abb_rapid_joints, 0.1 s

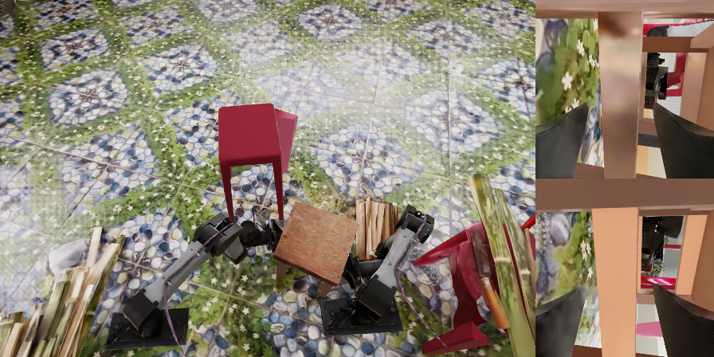R joints -41 182 83 -71 -47 101, 202 -289 84, -4 99 -12, 7 12 99, 73. L joints -42 182 91 79 38 -78, 302 -135 83, 17 -97 -16, -5 -17 98, 70. Camera -153 -43 1234, 56 -2 -83, -5 -100 -2
T_ROB_R: MoveAbsJ [-40.5,182.4,82.8,-70.6,-46.6,101.4], vmax, fine, tool0;
T_ROB_R: g_MoveTo 72.7;
T_ROB_L: MoveAbsJ [-41.6,182.1,91.2,79.3,38.2,-78.2], vmax, fine, tool0;
T_ROB_L: g_MoveTo 70.2;

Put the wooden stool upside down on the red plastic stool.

T_ROB_R: MoveAbsJ [-40.5,182.4,82.8,-70.5,-46.7,101.4], vmax, fine, tool0;
T_ROB_R: g_MoveTo 72.9;
T_ROB_L: MoveAbsJ [-41.6,181.9,90.9,79.2,37.8,-78.0], vmax, fine, tool0;
T_ROB_L: g_MoveTo 70.0;
